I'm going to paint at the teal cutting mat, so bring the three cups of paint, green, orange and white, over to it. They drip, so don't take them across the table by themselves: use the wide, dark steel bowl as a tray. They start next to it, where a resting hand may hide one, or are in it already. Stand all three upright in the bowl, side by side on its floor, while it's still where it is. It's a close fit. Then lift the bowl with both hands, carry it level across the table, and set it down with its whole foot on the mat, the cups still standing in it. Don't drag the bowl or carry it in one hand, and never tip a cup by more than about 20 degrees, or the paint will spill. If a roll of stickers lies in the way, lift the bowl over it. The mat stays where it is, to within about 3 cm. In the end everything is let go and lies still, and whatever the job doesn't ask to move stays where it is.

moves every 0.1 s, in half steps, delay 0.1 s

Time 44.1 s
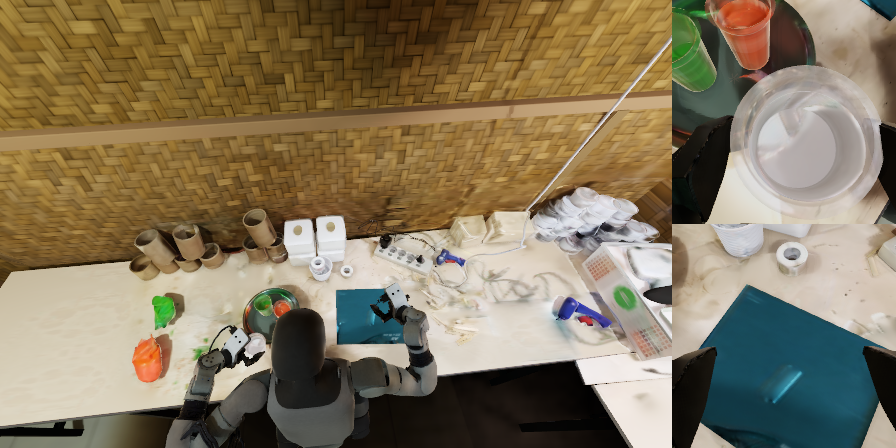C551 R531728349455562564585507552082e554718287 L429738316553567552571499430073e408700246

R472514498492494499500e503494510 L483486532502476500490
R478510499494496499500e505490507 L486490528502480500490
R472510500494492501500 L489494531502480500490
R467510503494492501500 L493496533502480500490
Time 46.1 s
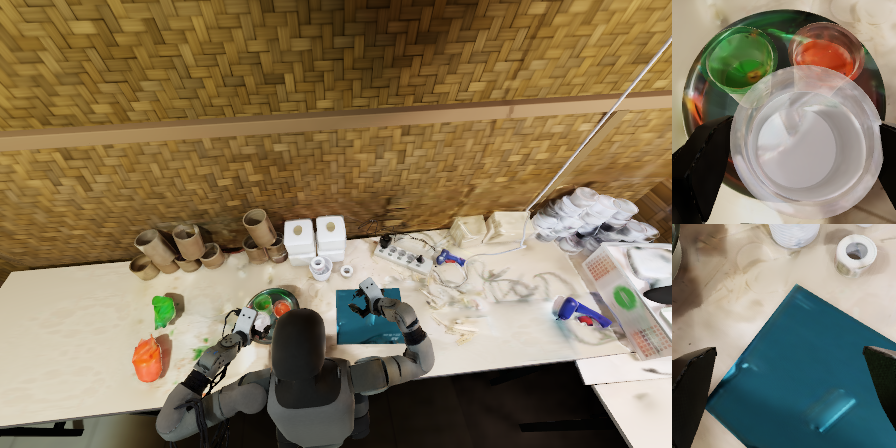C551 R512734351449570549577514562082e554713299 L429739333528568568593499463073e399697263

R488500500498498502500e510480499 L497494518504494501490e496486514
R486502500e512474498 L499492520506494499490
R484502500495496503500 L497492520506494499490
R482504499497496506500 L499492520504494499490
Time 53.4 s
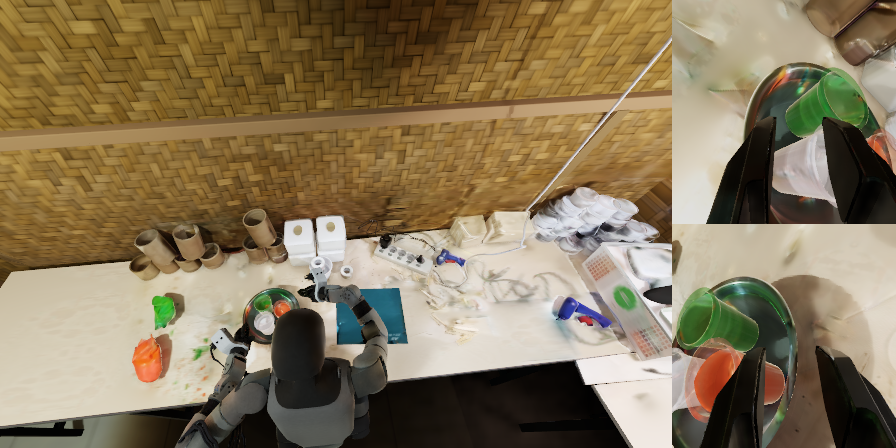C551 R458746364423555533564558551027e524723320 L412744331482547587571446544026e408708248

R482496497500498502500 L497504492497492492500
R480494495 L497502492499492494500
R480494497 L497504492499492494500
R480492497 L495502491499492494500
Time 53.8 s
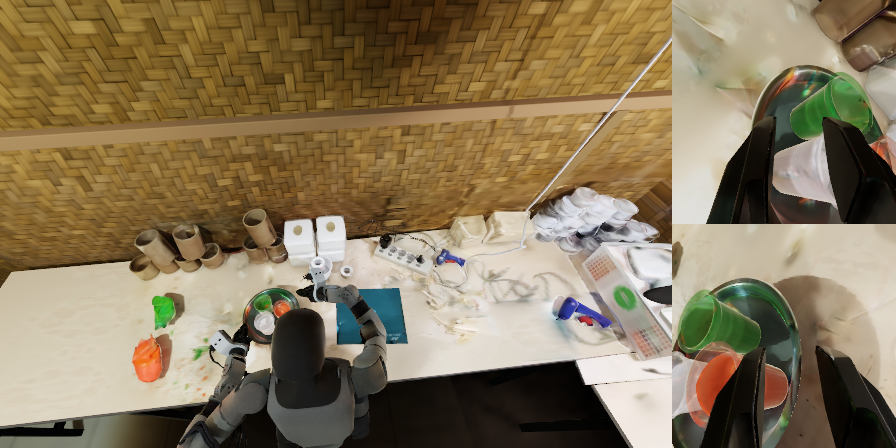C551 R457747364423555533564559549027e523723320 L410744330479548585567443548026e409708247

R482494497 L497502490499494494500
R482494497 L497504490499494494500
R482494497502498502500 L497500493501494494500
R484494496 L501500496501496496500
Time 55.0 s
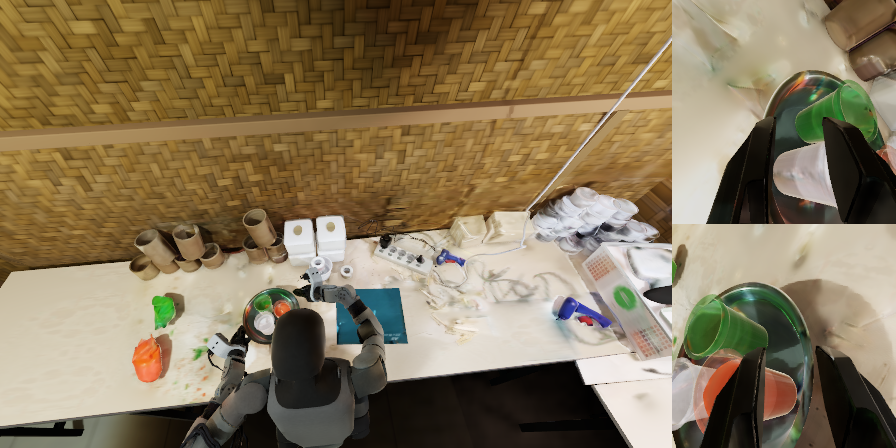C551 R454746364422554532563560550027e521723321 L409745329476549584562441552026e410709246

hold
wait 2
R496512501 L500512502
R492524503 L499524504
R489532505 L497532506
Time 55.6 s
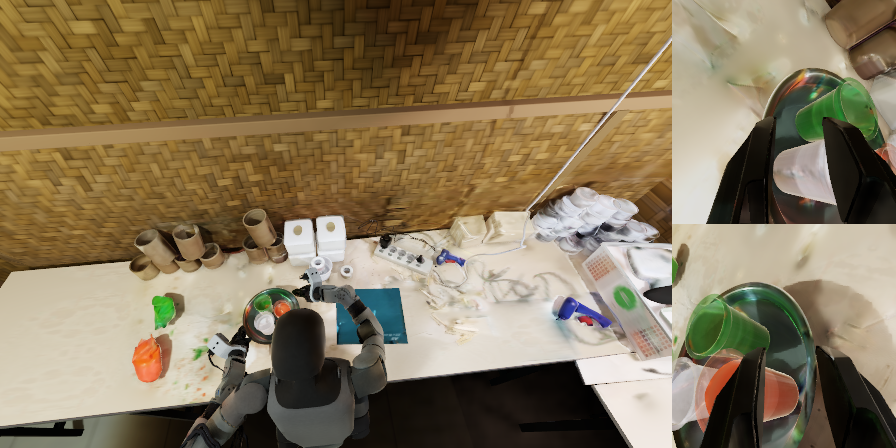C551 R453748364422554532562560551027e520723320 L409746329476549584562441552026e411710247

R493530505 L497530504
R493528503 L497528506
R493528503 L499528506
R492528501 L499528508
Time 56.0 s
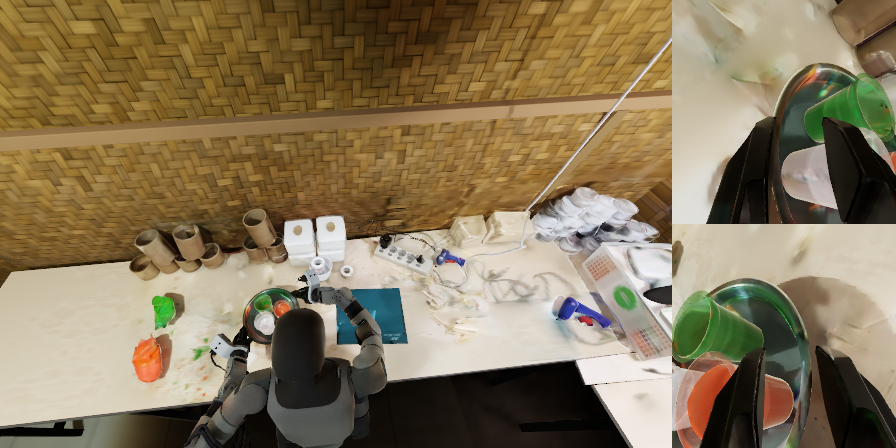C551 R451751365422554532562560551027e519724320 L409750330476549584562441552026e411713248

R492528501 L499526506
R494524501 L499524506
R494522501 L501520506
R494518501 L501518508
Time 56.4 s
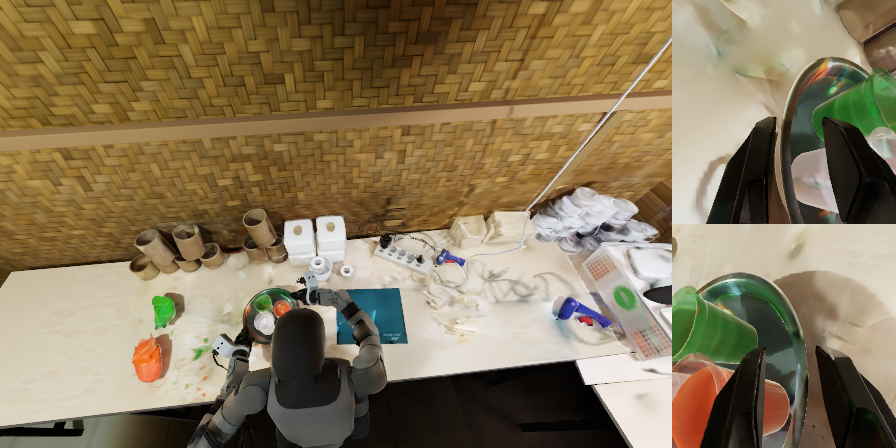C551 R450755365422554532562560551027e517724320 L409755331476549584562441552026e412716249

R492518499 L501516508
R494514501 L501514508
R494512501 L503512507
R494512499 L503512507
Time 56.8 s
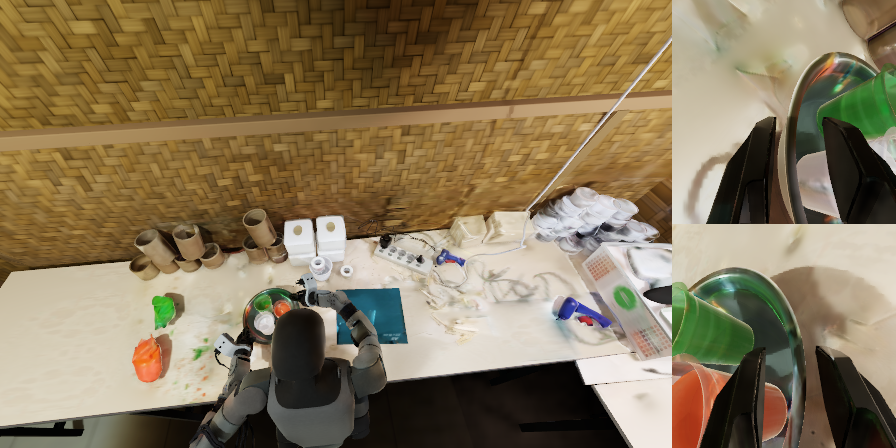C551 R448758365422554532563560550027e515725320 L409757332476549584562441552026e412719250

R492510499 L501512506
R494510499 L501510506
R494510501 L501510506
R496506501 L501506506
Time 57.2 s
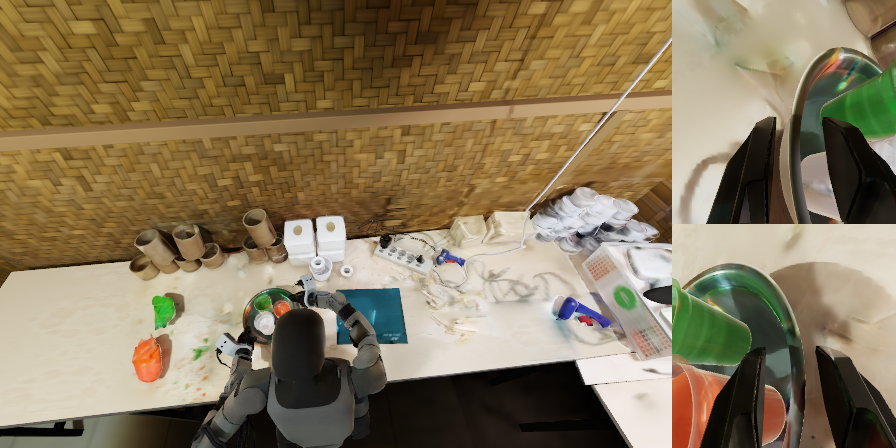C551 R447760365422554532563560550027e514725319 L409759333476549584562441552026e413720251

R496506501 L501506506
R494506497 L501506508
R494508499 L503508508
R492510499 L503508508
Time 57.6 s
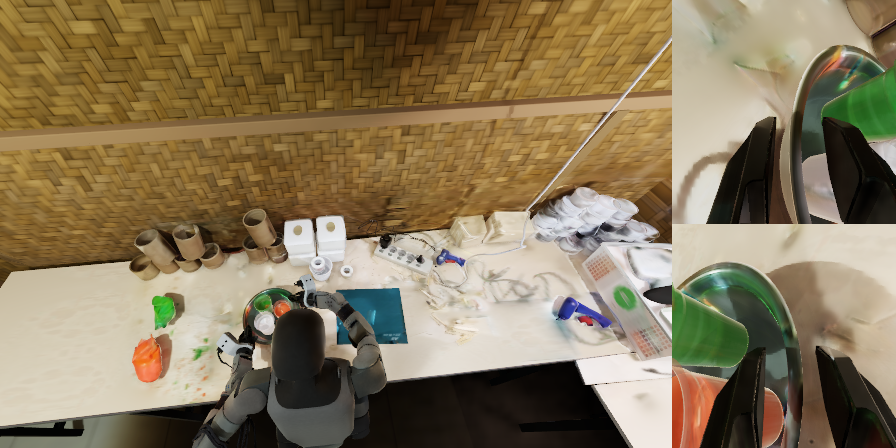C551 R447761365423554533563560550027e513725319 L409760334476549584562441552026e413721252

R492512499 L503510508
R492510499 L501510508
R496506499 L501508506
R498504500500498498473 L499504504500500500474
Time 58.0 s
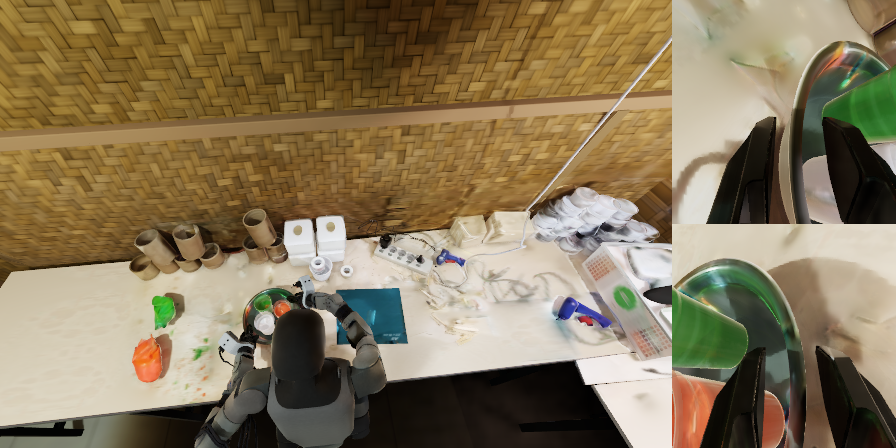C551 R446762364423554533563560550027e512725319 L410761335476549584562441552026e413723253

R498500500500498500473 L500500502500500500474
R498502498500498500487 L500500502500502500487
R498502498500500500491 L501498504502502500491
R498502498500500500491 L501498504502502500491
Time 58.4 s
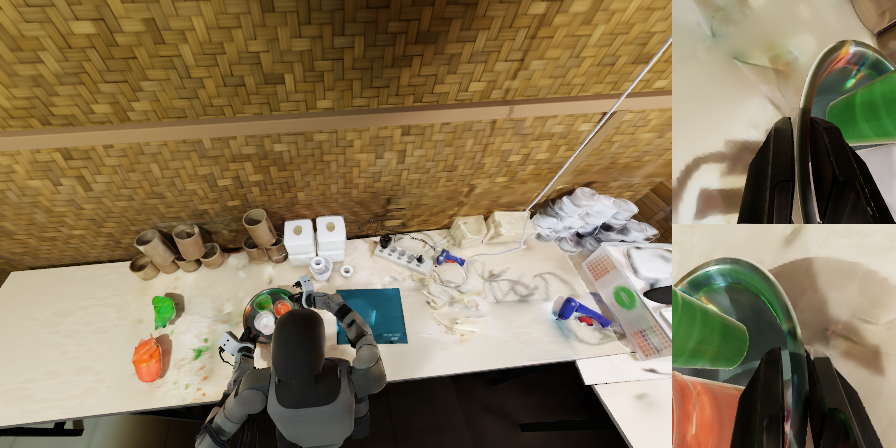C551 R445762365422554532563560550010e512725319 L410762335476550583561441553009e413723253

R500502500500500498491 L501496504502502500491
L502498502
hold
L502498502
hold
R502484498 L504482503
R504466499 L506464503
R513448496500504502491 L513446506500504500491
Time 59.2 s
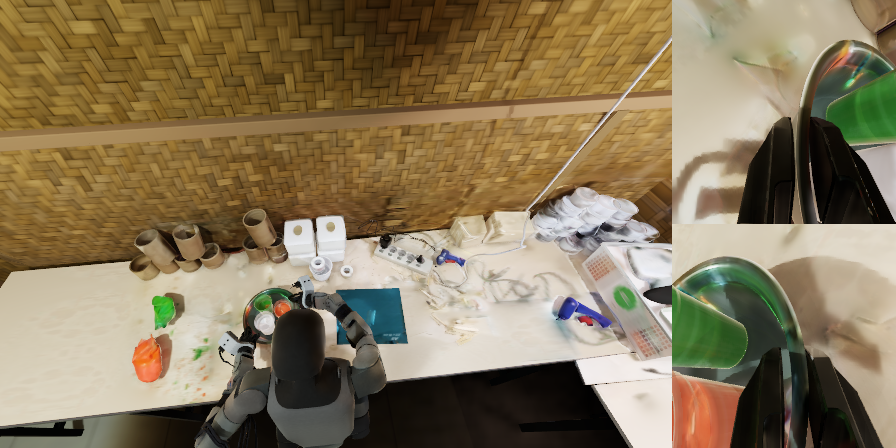C551 R446762364424557532564558550010e513725319 L410761334477551583562442553009e413722253

R518434501501508506491 L516434512504506501491
R522444501501508506491 L520448513504508499491
R522456501501506506491 L522460513506506499491
R524466499501508506491 L522470513504508499491
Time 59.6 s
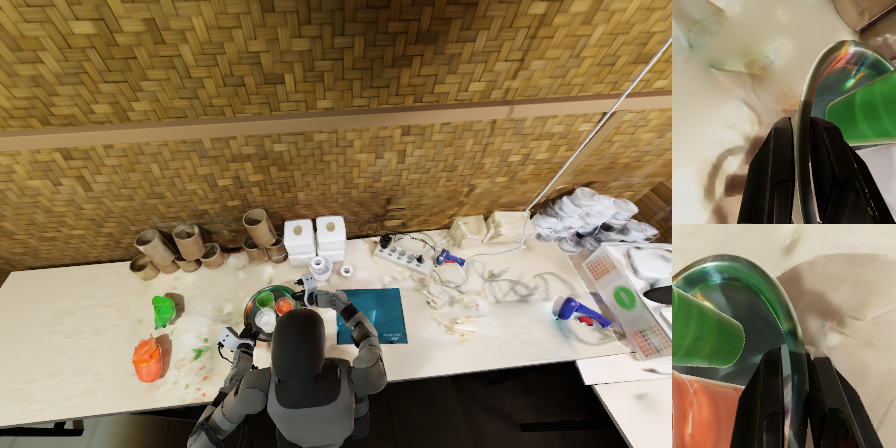C551 R450755364425557535566557548010e517725319 L413754335479551583564443551009e410719253

R526466502501508508491 L525472512504508501491
R524466501501508506491 L523472511504508501491
R524470503501508506491 L524476514506506499491
R528476502501510506491 L526482514504508499491
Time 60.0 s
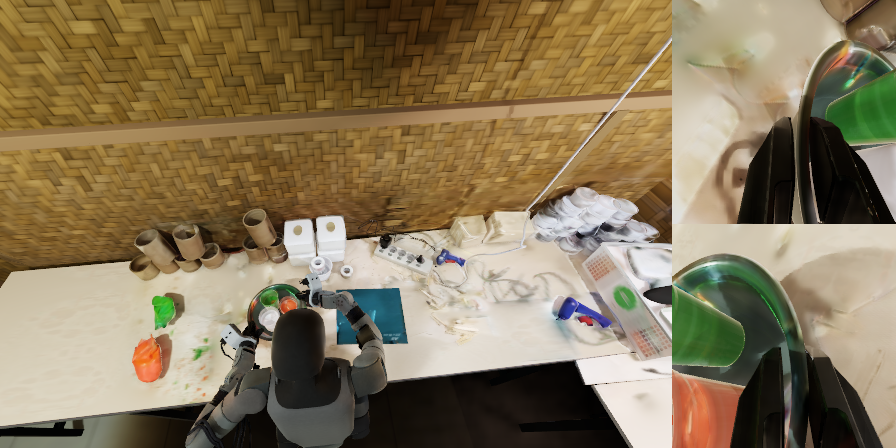C551 R455752363427557538568558545010e520727317 L416751337483551584566442548009e409719255

R530480502501510506491 L528486514504508499491
R530480500503510507491 L529486512504510501491
R530478502503508507491 L529486512504510501491
R530478500503508507491 L529486512504510501491
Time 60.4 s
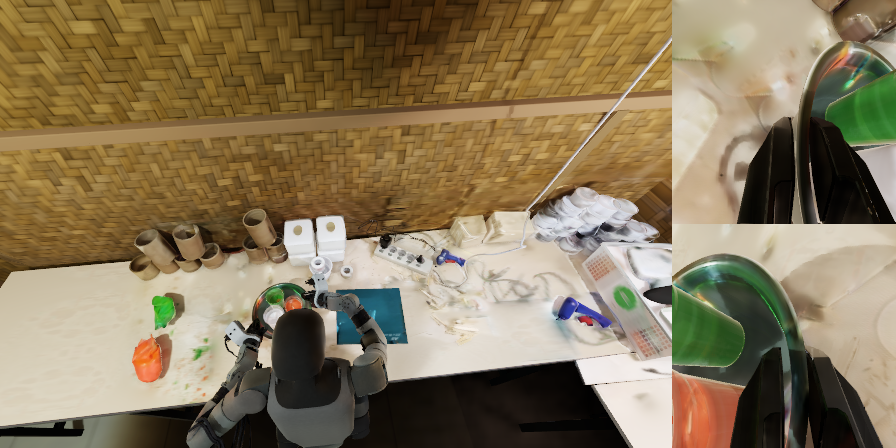C551 R460752363429557542571558541010e524728314 L421750338488551585568442545009e409720257

R530478502501508506491 L531486512504508499491
R520482501501506506491 L523488509504506501491
R520484501501508506491 L523490509504506501491
R524486501501508506491 L525492510504508501491
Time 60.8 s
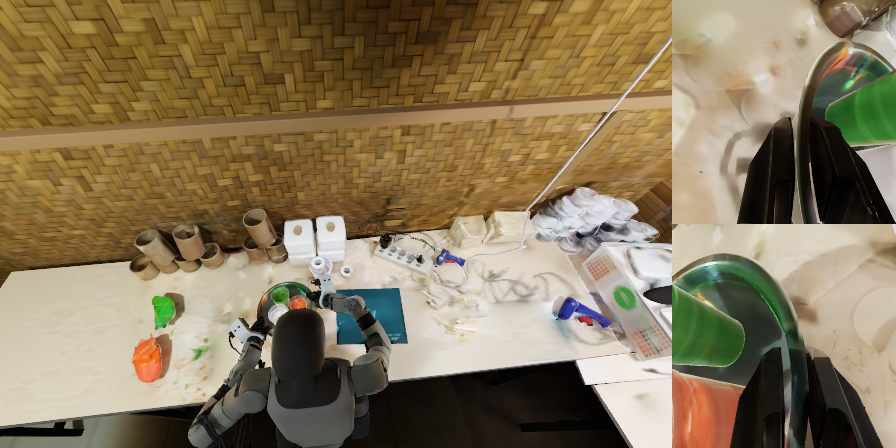C551 R466751362431557545573557538010e528729311 L425749340491551586570442541009e408721259

R530484500503510507491 L531490512502510498491
R532482501503510507491 L533490513502510498491
R532484501503510507491 L534492513502510498491
R532484501503510507491e511508479 L533492511502510498491
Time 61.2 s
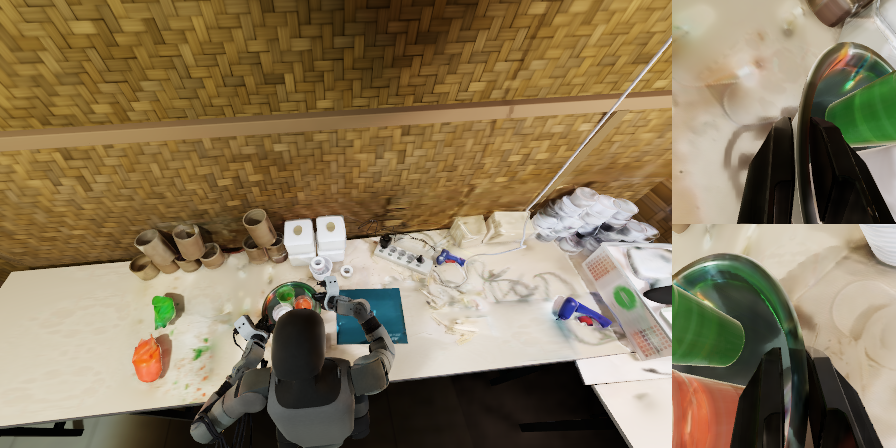C551 R471751362434557549574558534010e530730309 L429749342496551586573443538009e408723261

R530484500503508507491e509508479 L533492511504510499491
R528484502503508507491 L529492510505508497491
R528484502503508507491 L531492511505508497491
R530486500503510507491 L533494511502510498491
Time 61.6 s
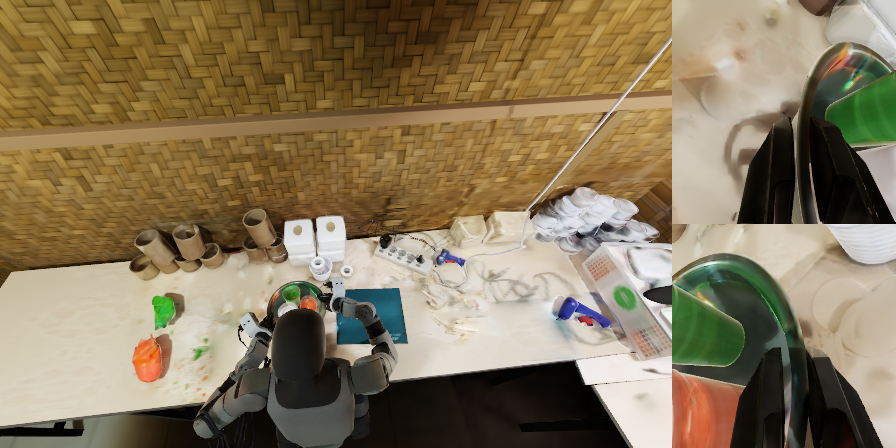C551 R476750361436557552576558530010e532731305 L433749344500551586575443534009e409725264

R532484501503510505491 L534494513502510498491
R532484501503510505491 L536494513502510498491
R532484501503510505491 L537496511502510498491
R533486499501510506491 L535496509502510498491
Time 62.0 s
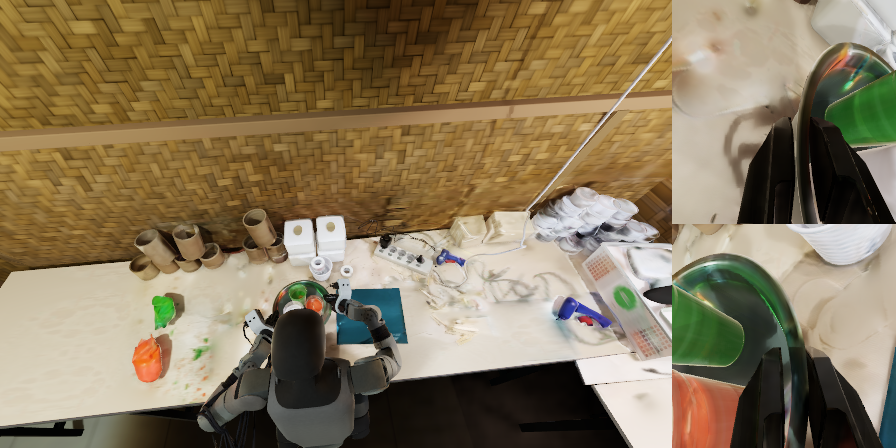C551 R482750361439557556577558526010e535731302 L438749346505551586576442530009e409727267

R533486499503510507491 L535496509502510498491
R528486500503508507491 L533494511502510498491
R528484500503508507491 L533494511502510498491
R530484500503508505491 L535494511503510496491
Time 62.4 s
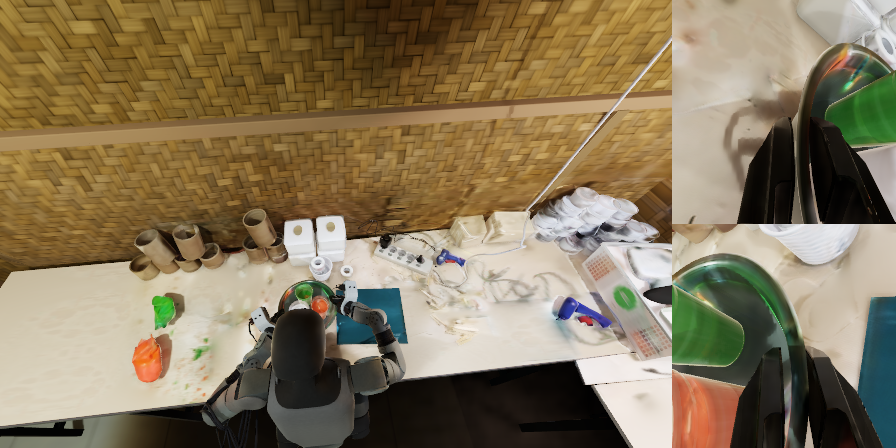C551 R488750360442556559579558521010e538731298 L444749348510550586578443525009e411729271

R533486497503510505491 L537496509501512496491
R533486499503510505491 L539496510500512498491
R535486499503510505491 L539494510500512498491
R535486499503510505491 L539496510501510496491
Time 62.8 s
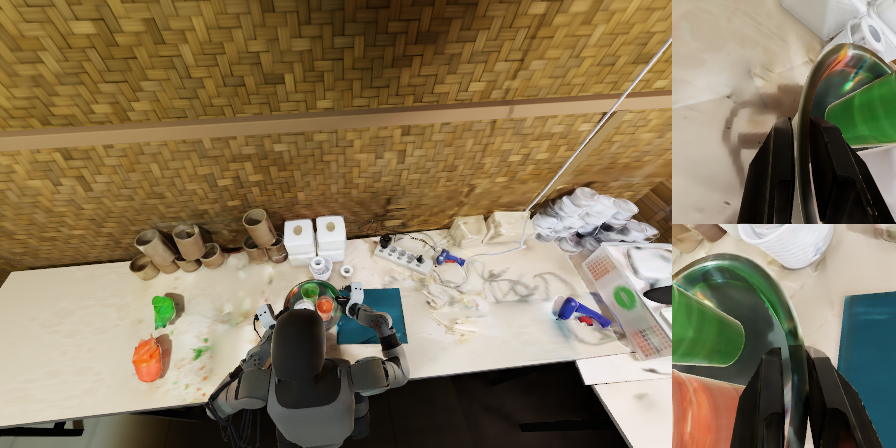C551 R494750359446557562580558517010e540731295 L448748349514550585579443521009e412731274

R535486497503510505491 L539496510501510496491
R531486498503508505491 L537496507501510496491
R531484498505508505491 L537494509502510498491
R531484498505510505491 L537494509502510498491
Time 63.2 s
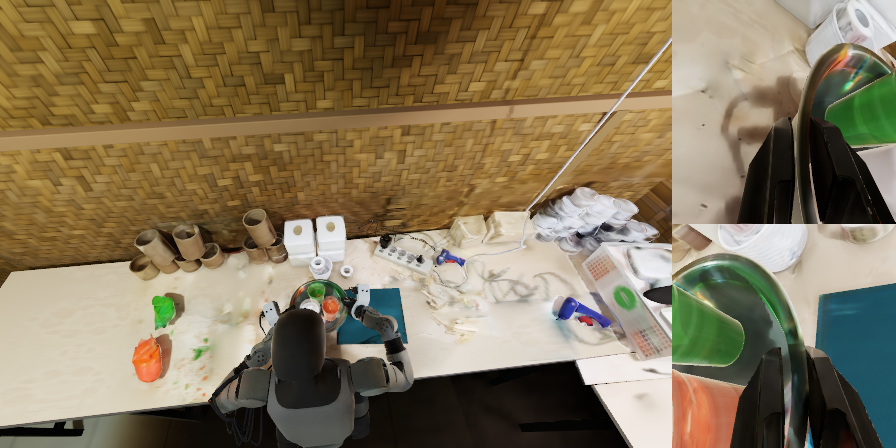C551 R500750358449557565581558512010e542730291 L454749351519551584580442516009e414733279

R535484499505510505491e503502478 L541494510502512498491
R533484499505510505491 L539494510503512496491
R535486497503510505491 L541494510501512496491
R535486497505510505491 L541496508501512496491
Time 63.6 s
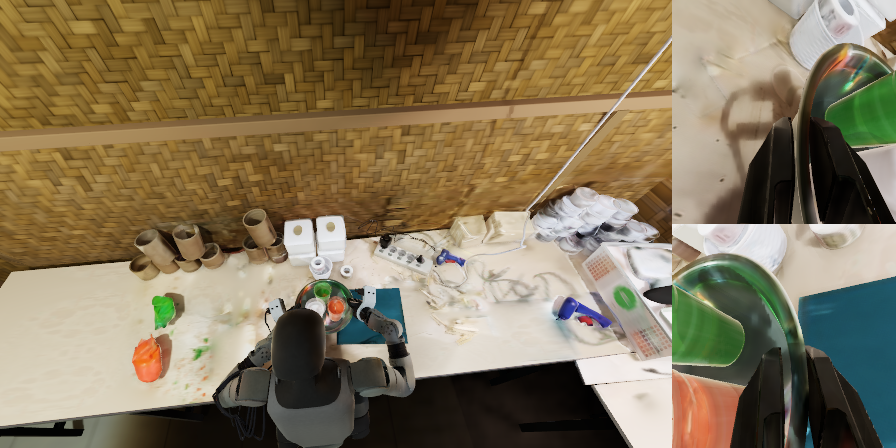C551 R506750357453557568581558507010e543730287 L459749353524550583581442511009e416734282

R535486497505510505491 L543496508500512498491
R533486499505508505491 L539494508500510498491
R532484501506508503491 L539494508500510498491
R533484499506508503491 L540496506501510496491
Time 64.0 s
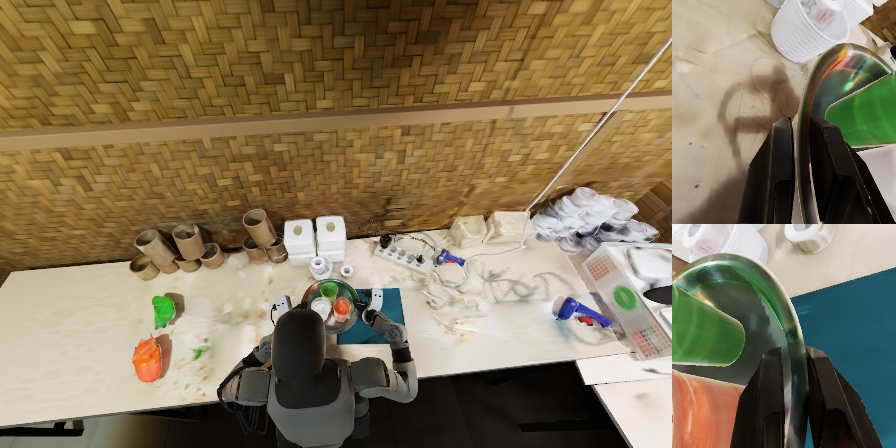C551 R511750357456556570581558503010e544729284 L464749354528550582582443507009e418735286

R535486497504510503491 L542496506501512496491
R537484497506510503491 L543494508500512498491
R537482497506510503491 L545492509500512498491
R537484495506510503491 L543494508500512498491
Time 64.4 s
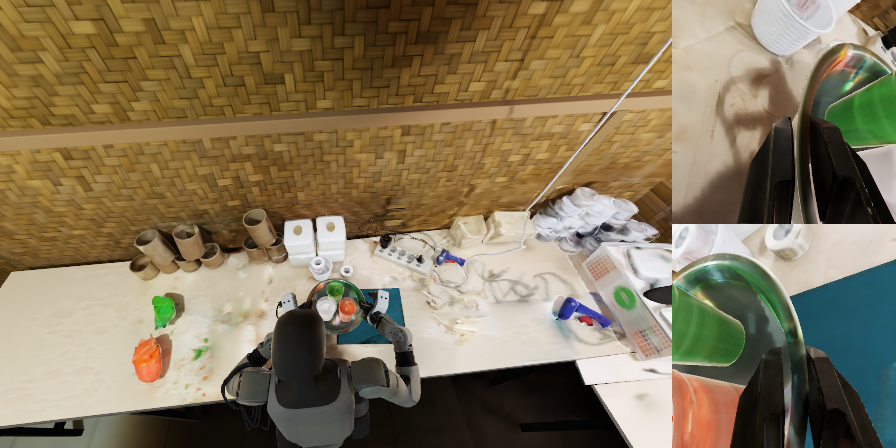C551 R517750355461556573581558498010e545729281 L470749356533550580582443502009e420736290

R535484495506510503491e499500482 L541496508500512498491
R531484498506510503491e498500486 L537494507500510498491
R533484499506510503491 L540494506500510498491
R533486497506510501491 L542496506500510498491
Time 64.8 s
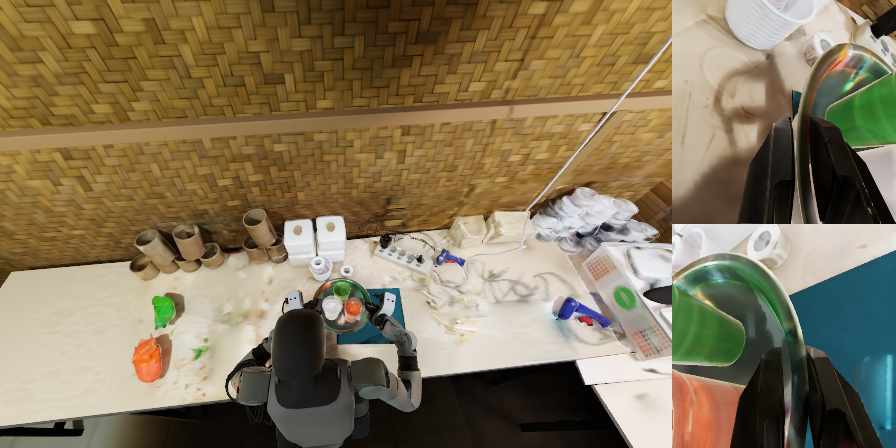C551 R522750354465556575581559493010e545728278 L476749357538550578582443497009e423736294

R535486497506510503491 L544496506500512498491
R535484497506510503491 L544494506500512498491
R535484497506510503491 L544494506501512496491
R537484497506510503491 L544494506500512498491
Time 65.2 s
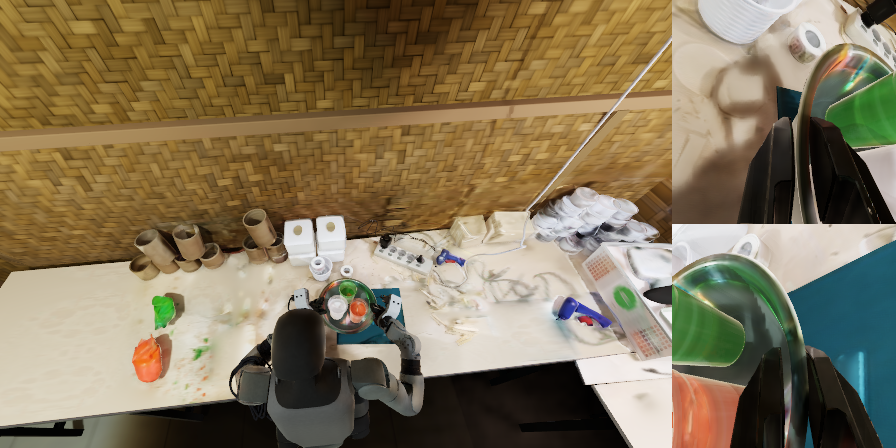C551 R528750353470557577580558488010e545727276 L481749359542550575582443493009e426737297

R537484497506510503491 L546494507500512498491
R533484499506508503491 L542492506500510498491
R533488497506508501491 L540496504500510498491
R533490497506508501491e495500489 L540498506500510498491
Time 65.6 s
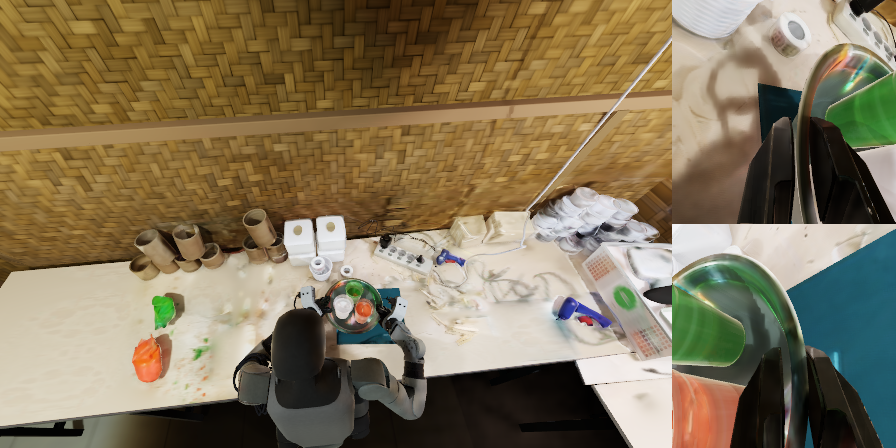C551 R532750352473557578580558485010e545727274 L486749360546550573581442489009e429736300

R535490497506510501491e495502489 L544498506500512498491
R537492497506510501491 L544500506500512498491
R537492497506510501491 L544498506500512498491
R537494497506510501491 L546500505500512498491
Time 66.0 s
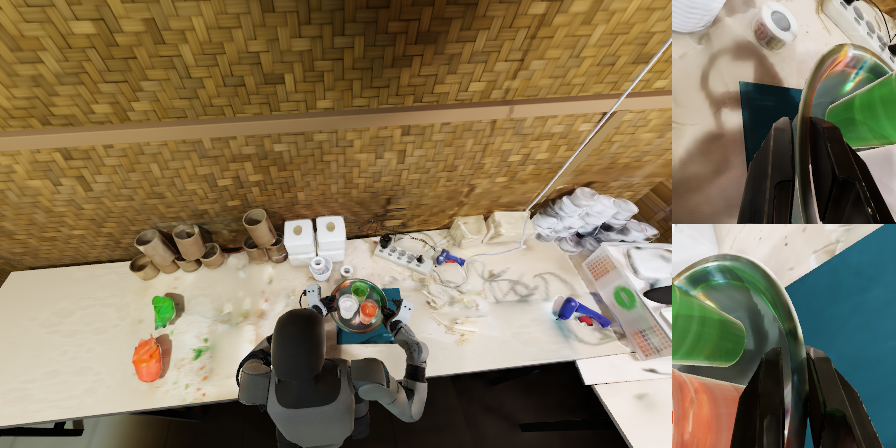C551 R538752351478557579579558480009e545727272 L492751361550551570580442485009e432736303

R531490498508508501491 L538496503502508498491
R527494498508508501491 L534500503502508498491
R526498500508508501491 L532504503502508498491
R526500502506506501491 L534506505502508498491
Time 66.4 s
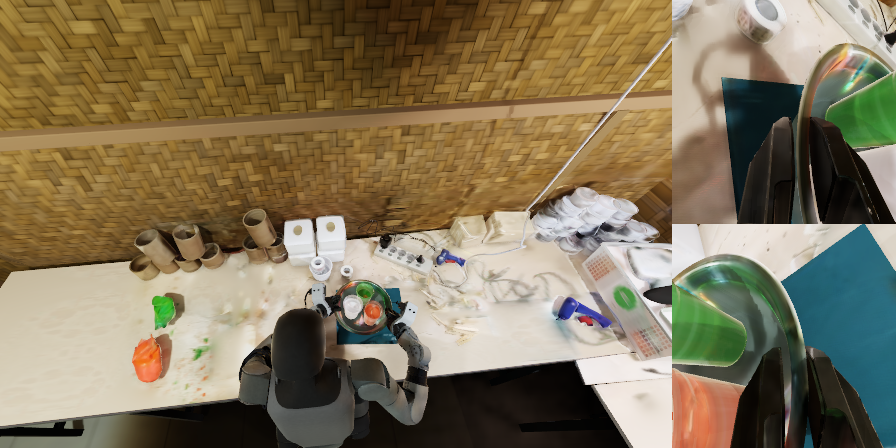C551 R541753350481557580578558477009e544727271 L496752362553551568579442482009e434735304

R526500502506506501491 L532504505502508498491
R524500501506506501491 L530502504502508498491
R518496501506504499491 L526498502502506498491
R516498500506504499491 L522500499
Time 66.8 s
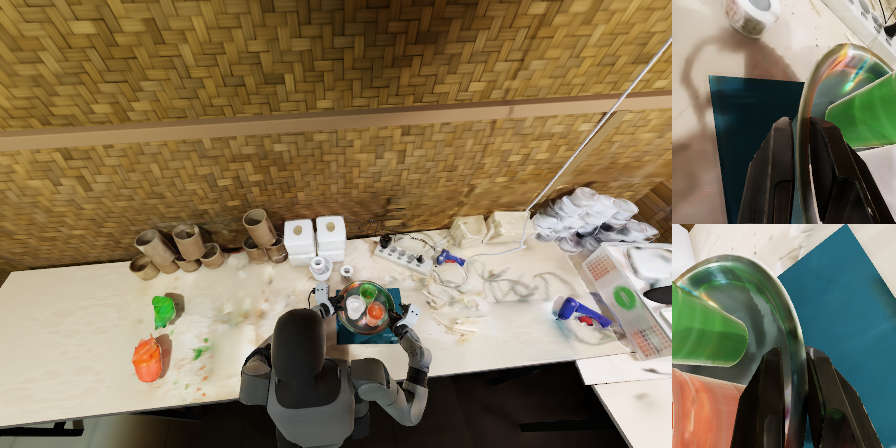C551 R544755349482557580577559475009e544727270 L499755363555551566578441480009e436735305

R516498502506504499491 L520500501
R514500502506504499491 L520502501
R514500502506504499491 L520502501502504500491
R514498502506502499491 L518500501
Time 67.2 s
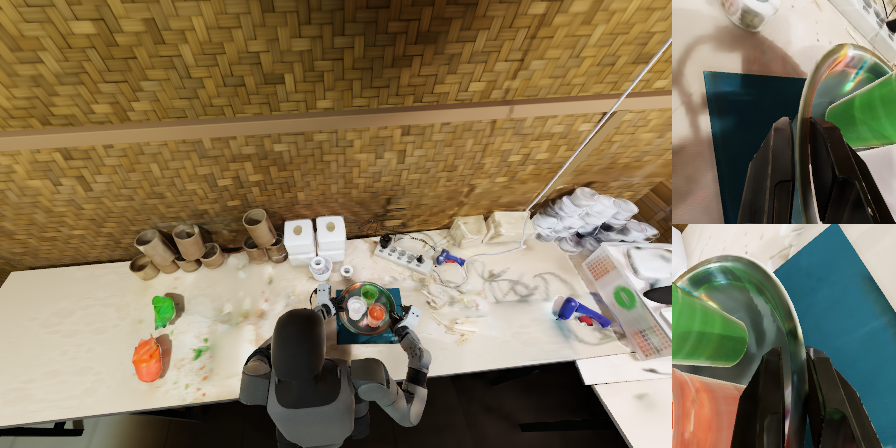C551 R545758349484557581576559474009e543728270 L500757363556551565578441479009e437735305

R512498502506502499491 L518500501
R512494504506502499491 L516496500
R510494503506502499491 L516494500
R510494503506502499491 L516496500
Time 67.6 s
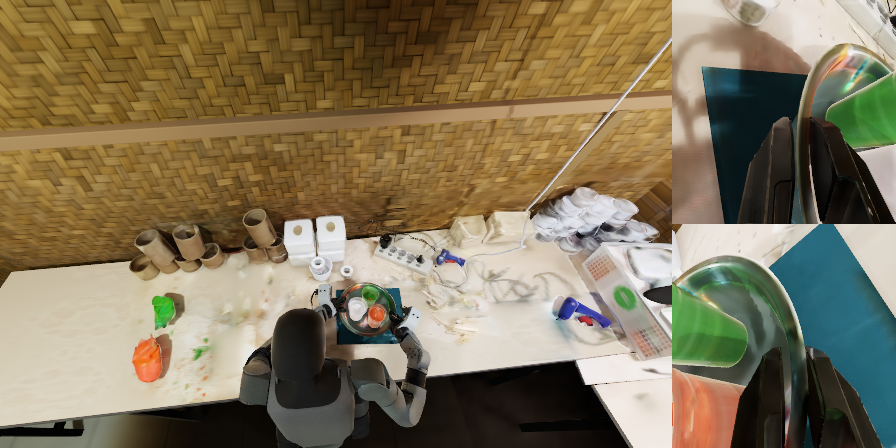C551 R545760349484557581576559473009e543728270 L501759363556551565578442479009e438735306

R510494503506502499491 L516498500
R510496503506502499491 L516498500
R510496503506500499491 L514498500504502499491
R510496503506500499491 L514498500
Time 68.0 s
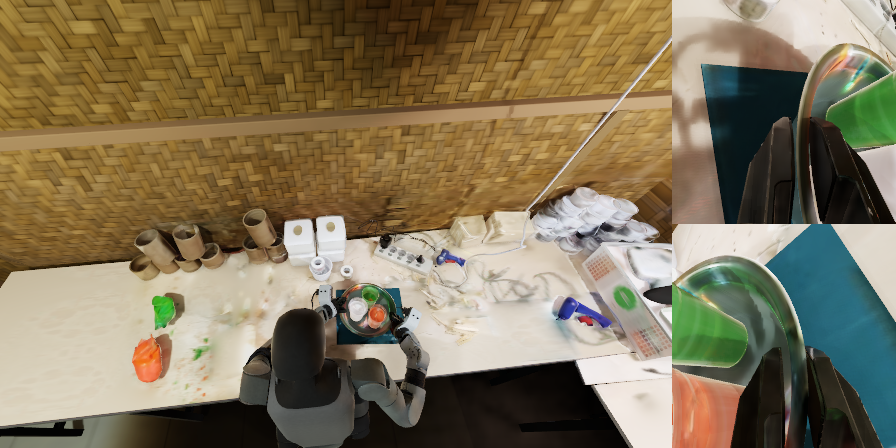C551 R546761349485557581576559473009e542728270 L502761363556551565578442478009e439736305

R510496503506500499492 L514498500
R510496503 L514498500
R508500501 L514502498
R508500499 L515502496
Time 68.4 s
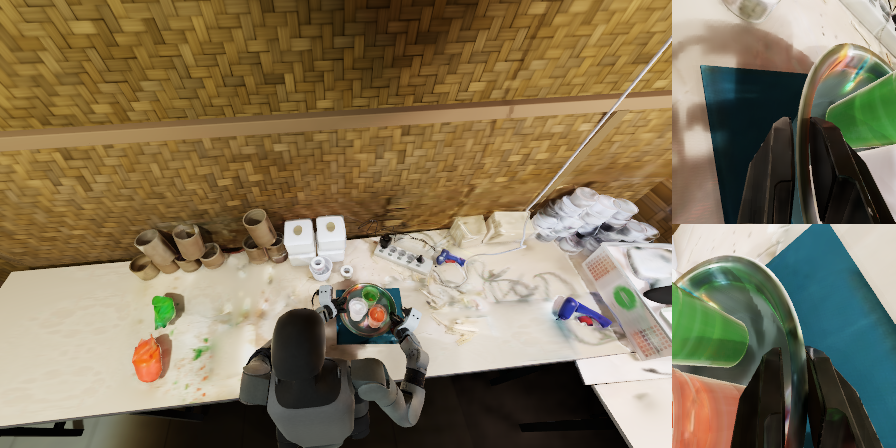C551 R546762349485555582576559474009e542728270 L502761364557550566578442477009e439736305

R508500497 L513500496
R507498497 L513500494
R507498497 L513500494
R507498497 L513500494
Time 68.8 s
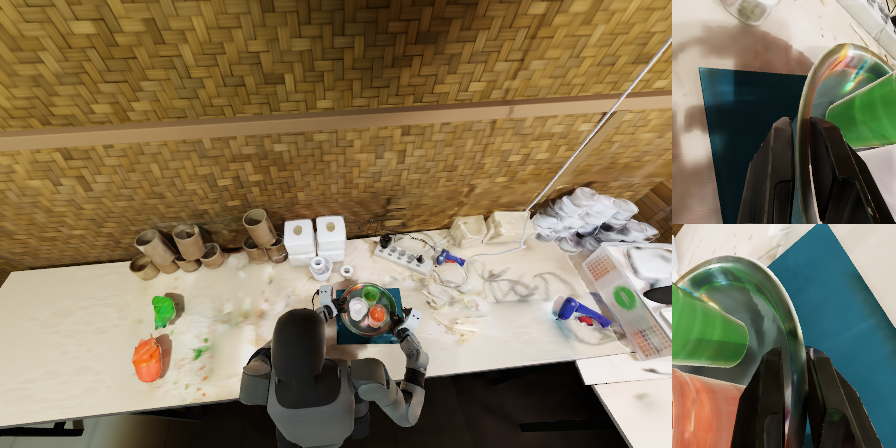C551 R546762350485554583576560475009e542728270 L502762364557549566578442477009e439736305

R507498495 L511500494
R505498495 L509498493
R505498497 L509498495
L507498495
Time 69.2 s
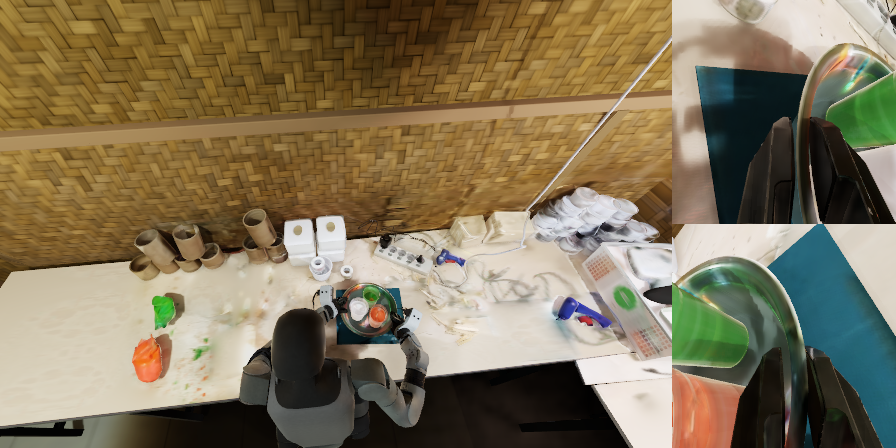C551 R547762349485554583576559475009e542728270 L503762364557549566578441477009e440736305

L507498497
L504498499
hold
hold
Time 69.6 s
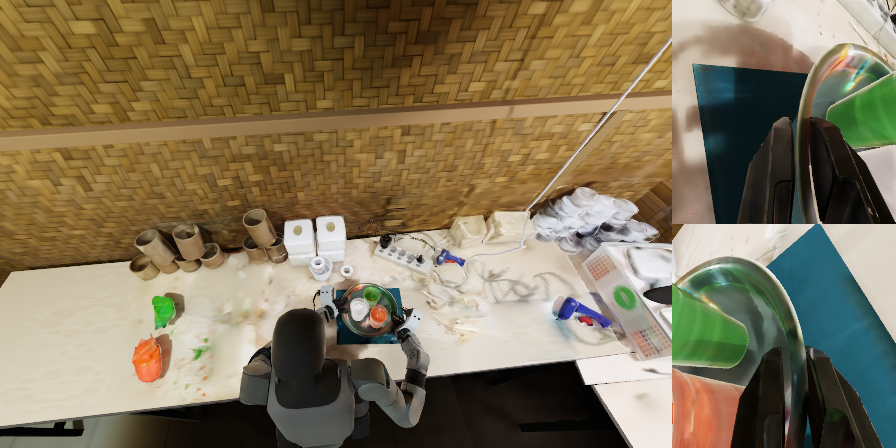C551 R547762349486554583576559474009e542728270 L503762364557550566578442477009e440736305

hold
R498500500500500500517 L502498500500502500517
R498500500500500500517 L502498500500502500517
R500498502500500500513 L502496502501500496513
R502502500 L493494509
L493496509
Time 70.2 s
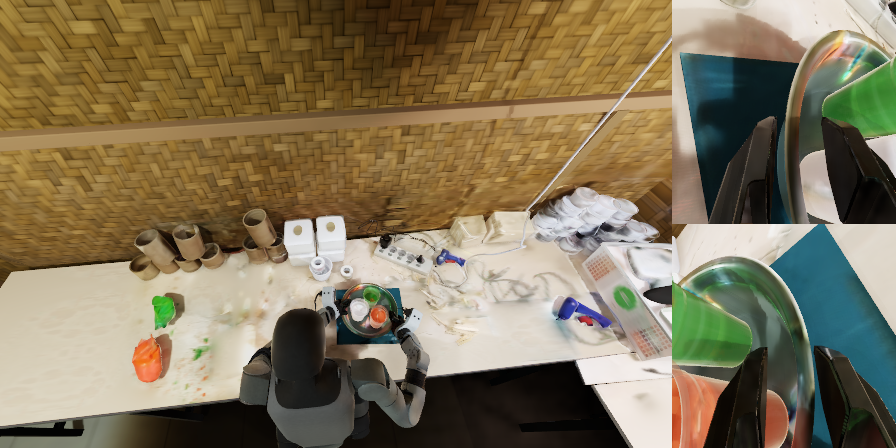C551 R547761349485554583576560475025e542728270 L505762362558550564577442475025e440736305

L493498507
L493500505
R512484488 L482482499
R523466479 L468464497
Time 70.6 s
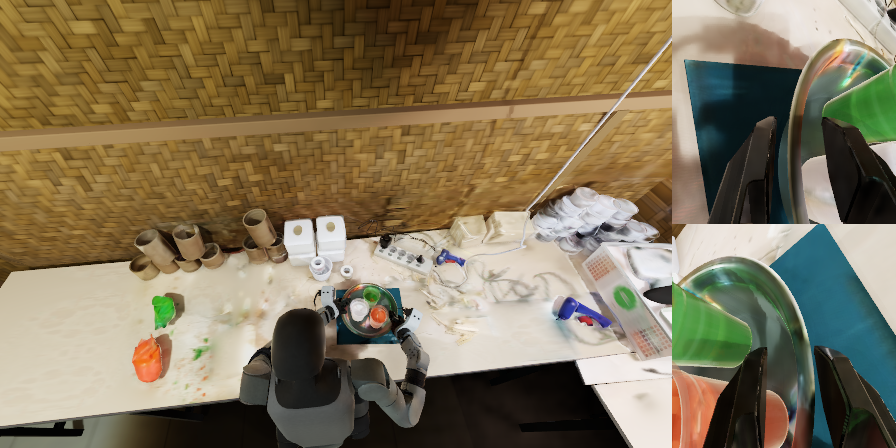C551 R547761349485554583576560475025e543728269 L503761363558550565577441476025e440736305

R523444469 L466444485
R519432466 L469434475
R505430466 L480434469
R494432469 L487436466
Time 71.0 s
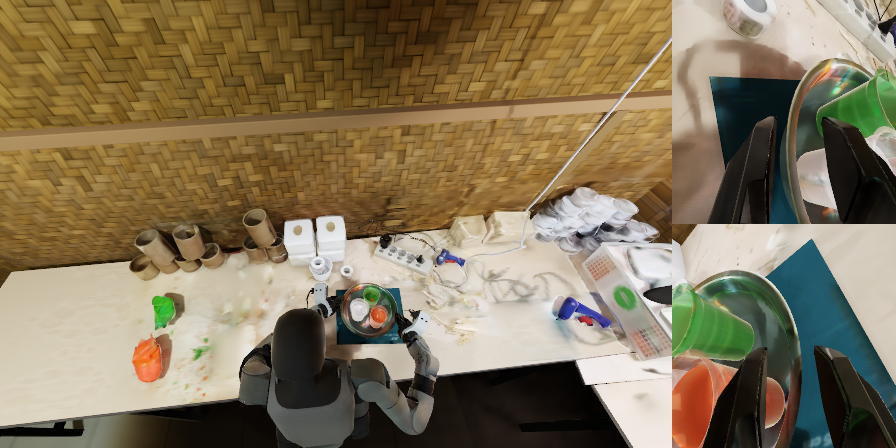C551 R551753344486555582576559474025e545724265 L497752362557550565578442476025e434735305

R493456481 L496460475
R495476491 L496482487
R500492498 L497500495
L496502497
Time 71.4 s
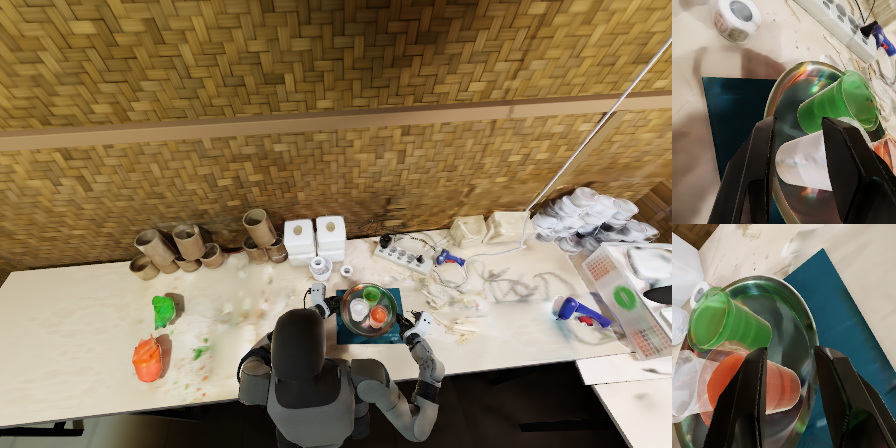C551 R550746341485554583576560475025e546721262 L496746358558549565577441476025e432735305

L498502500
hold
hold
hold
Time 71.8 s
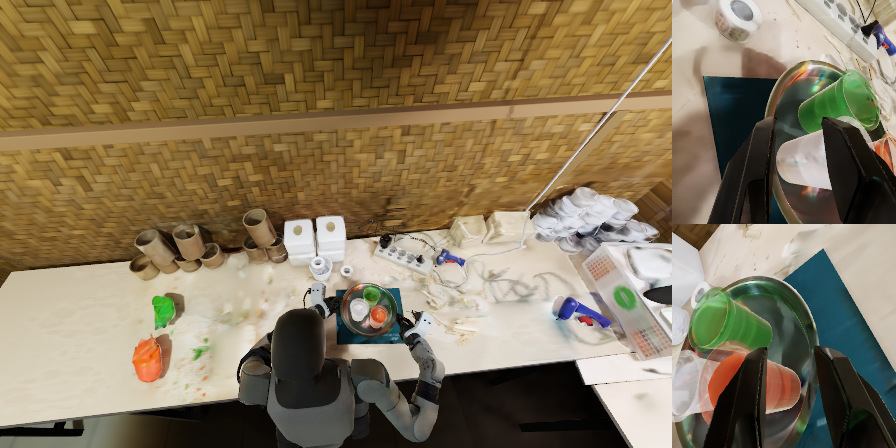C551 R550746341485554583576560475025e546721262 L496746358558549565577441476025e432735305

hold
hold
hold
hold
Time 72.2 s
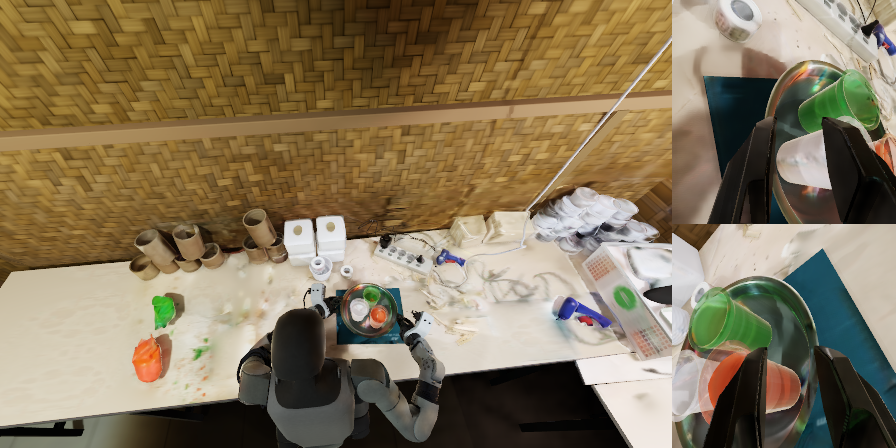C551 R550746341485554583576560475025e546721262 L496746358558549565577441476025e432735305

hold
hold
hold
hold
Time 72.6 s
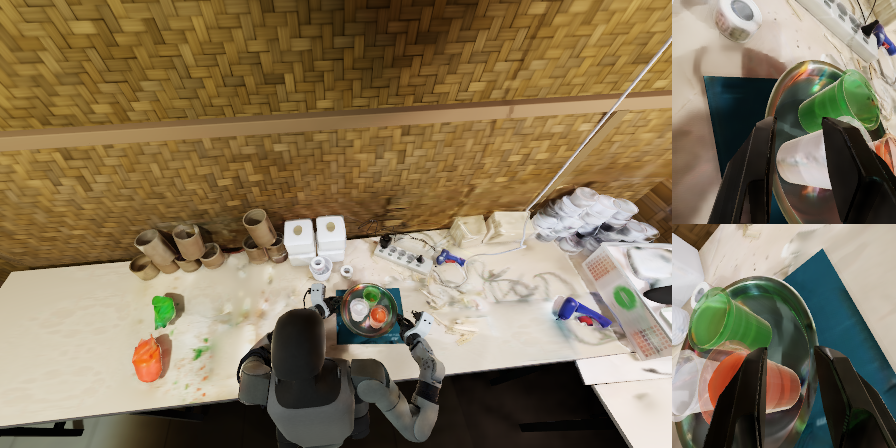C551 R550746341485554583576560475025e546721262 L496746358558549565577441476025e432735305

hold
hold
hold
hold
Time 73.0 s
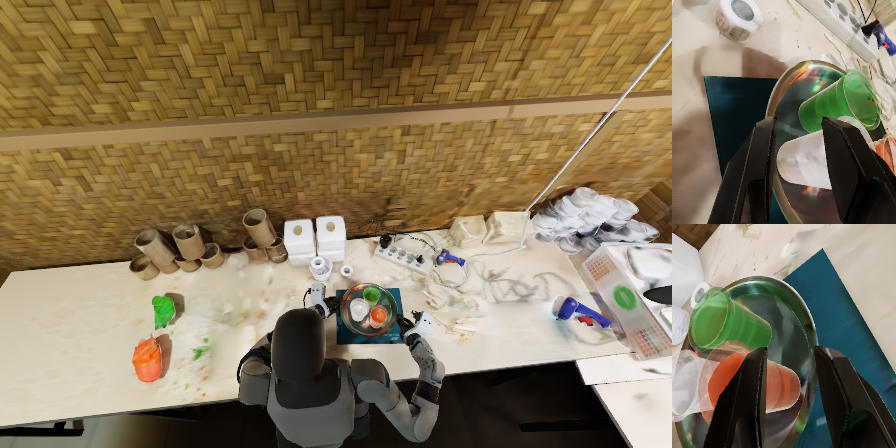C551 R550746341485554583576560475025e546721262 L496746358558549565577441476025e432735305

done
